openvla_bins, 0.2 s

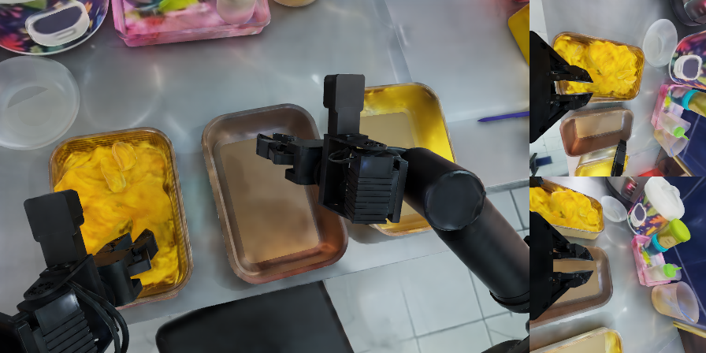R 8 -58 761, -48 -26 84, 88 -8 48, 24. L -194 98 687, 4 -22 98, 97 -21 -9, 24. Camera 861, 17 -23 -96

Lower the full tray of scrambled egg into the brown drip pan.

118 129 127 128 128 128 57 120 131 127 127 128 128 57
